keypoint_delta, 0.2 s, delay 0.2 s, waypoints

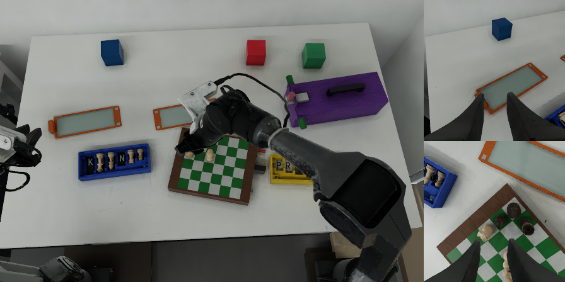R -37 759 296, -28 95 10, 79 17 59, 28. L -414 737 314, 30 49 82, 94 0 -35, 23. Camera 853, 0 93 37, 100 0 0

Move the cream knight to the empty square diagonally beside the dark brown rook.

R476495485516506535537498518 L502499500501502498492501501
